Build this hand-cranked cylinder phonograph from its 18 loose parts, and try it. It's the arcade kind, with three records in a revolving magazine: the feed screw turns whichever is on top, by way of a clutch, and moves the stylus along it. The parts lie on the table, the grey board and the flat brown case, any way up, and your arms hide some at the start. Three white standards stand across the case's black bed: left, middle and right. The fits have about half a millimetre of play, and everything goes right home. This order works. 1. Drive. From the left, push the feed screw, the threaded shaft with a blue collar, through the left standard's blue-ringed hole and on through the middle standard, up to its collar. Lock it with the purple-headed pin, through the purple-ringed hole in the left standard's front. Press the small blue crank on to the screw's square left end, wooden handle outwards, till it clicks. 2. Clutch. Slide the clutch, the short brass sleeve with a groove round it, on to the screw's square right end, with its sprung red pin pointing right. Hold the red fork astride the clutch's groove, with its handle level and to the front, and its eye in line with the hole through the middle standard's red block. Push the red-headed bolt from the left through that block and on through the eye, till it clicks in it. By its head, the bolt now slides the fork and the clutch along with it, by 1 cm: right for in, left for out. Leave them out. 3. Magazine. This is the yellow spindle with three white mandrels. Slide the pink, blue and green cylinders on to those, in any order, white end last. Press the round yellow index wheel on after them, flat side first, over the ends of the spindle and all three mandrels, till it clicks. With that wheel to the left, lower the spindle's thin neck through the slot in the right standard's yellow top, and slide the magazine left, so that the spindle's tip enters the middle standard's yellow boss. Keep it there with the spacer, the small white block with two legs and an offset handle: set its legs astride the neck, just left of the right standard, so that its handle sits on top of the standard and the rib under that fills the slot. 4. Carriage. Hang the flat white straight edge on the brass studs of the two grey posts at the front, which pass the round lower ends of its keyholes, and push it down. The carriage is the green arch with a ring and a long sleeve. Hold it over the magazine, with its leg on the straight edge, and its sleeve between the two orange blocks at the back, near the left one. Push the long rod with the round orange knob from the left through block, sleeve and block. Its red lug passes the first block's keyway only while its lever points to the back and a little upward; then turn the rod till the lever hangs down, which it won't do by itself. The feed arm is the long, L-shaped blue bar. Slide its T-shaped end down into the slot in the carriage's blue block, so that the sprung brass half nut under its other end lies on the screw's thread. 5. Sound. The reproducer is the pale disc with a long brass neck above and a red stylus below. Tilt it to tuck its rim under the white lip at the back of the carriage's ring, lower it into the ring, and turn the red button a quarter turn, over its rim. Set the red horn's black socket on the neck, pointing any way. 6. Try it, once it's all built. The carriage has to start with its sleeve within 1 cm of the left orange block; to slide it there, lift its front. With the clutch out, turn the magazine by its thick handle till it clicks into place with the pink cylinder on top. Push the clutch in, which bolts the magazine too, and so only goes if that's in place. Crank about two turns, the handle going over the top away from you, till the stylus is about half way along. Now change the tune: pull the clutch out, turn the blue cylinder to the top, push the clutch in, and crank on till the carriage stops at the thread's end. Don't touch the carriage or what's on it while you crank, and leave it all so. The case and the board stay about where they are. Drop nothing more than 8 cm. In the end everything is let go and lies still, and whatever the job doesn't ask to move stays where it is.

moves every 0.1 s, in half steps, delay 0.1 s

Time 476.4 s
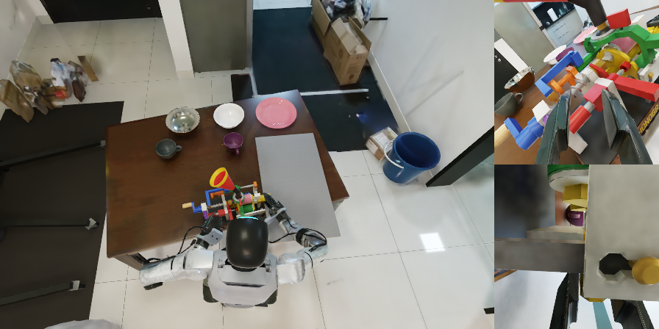C559 R522789383442501582501400502027e566757317 L475774354542501591578550464030e426747293

R500500500498500500518
R500502500498500500512
R500504498
R502504500
R502504498
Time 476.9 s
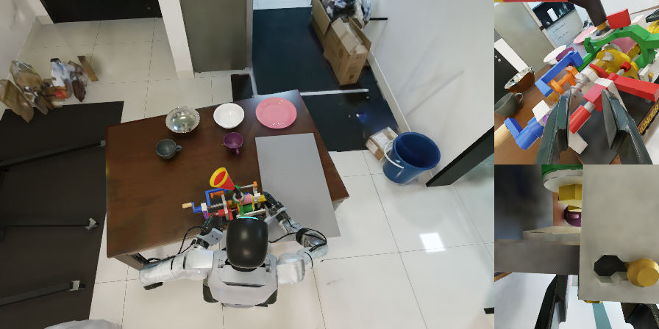C559 R522788383442500582501400502043e566757317 L475774354542501591578550464030e426747293

R500504498
hold
hold
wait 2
R511502483 L498504498504498510500
R523502469 L496508498509494520500
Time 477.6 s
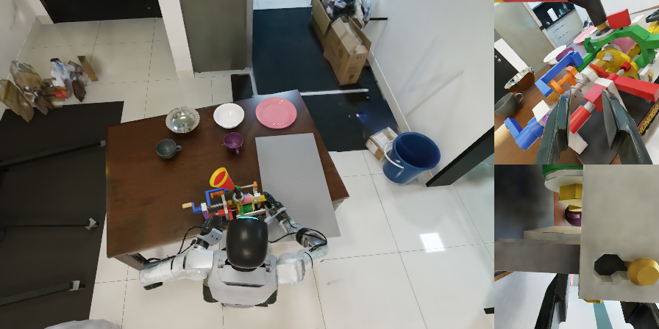C559 R522789383442501582501400502043e567756316 L475774354542501591578551464030e426747292

R524498463490504492500 L492512494516490533500
R518494465477506485500 L490514492518488541500
R507492480461512480500 L487518489522486553500
R496492494451518478500 L485518487525482561500
R490490504443520479500 L483520487527480565500
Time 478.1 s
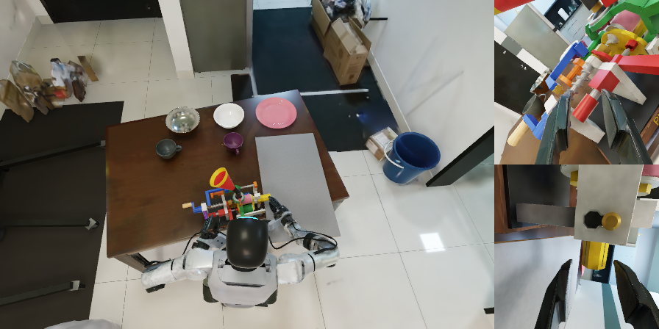C559 R528789377448522583491402520043e574750312 L473778353533501594563574477030e427750291

R494490506441520479500 L483520487527480567500
R500492504437520481500 L483520487527482567500
R502492502435518483500 L481522485527482569500
R502492502433516487506 L483520485525484561500
R500492502432512491506 L485518485523486555500
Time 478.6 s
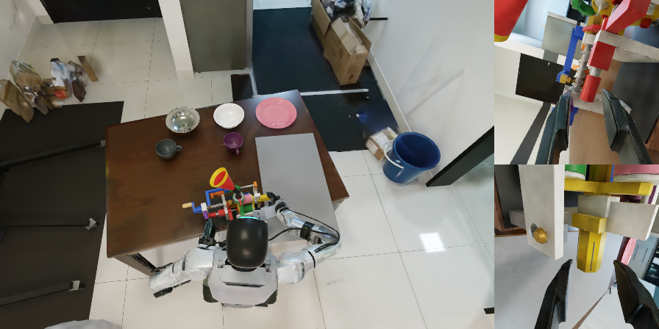C559 R526786378466565568483424563044e573743319 L469782351519494598523597502030e432756288

R502492504430510495500 L489516486516490543500
R506490506430508499500 L493512488514492535500
R504488506432502503500 L498506492507498522500
R504486510434500505500 L502502496505500512500
R504484510442496507500 L504500496
